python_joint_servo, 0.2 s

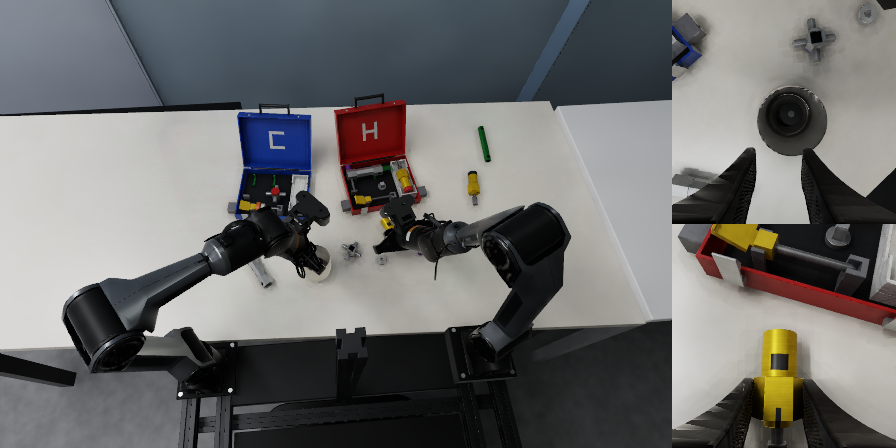R joints 28 100 -27 4 -14 -1, 292 -144 19, 51 23 -83, 41 -91 0, 33. L joints -50 78 -56 8 55 -11, 202 75 134, 19 -22 -96, -73 -68 1, 30. Camera -153 26 922, 47 -3 -88, -5 -100 0
right.servo_j([0.492, 1.752, -0.470, 0.071, -0.241, -0.017])
right.gripper.move(0.033)
left.servo_j([-0.866, 1.359, -0.971, 0.135, 0.964, -0.191])
left.gripper.move(0.030)

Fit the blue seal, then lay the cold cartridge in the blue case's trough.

right.servo_j([0.492, 1.752, -0.470, 0.066, -0.239, -0.012])
right.gripper.move(0.018)
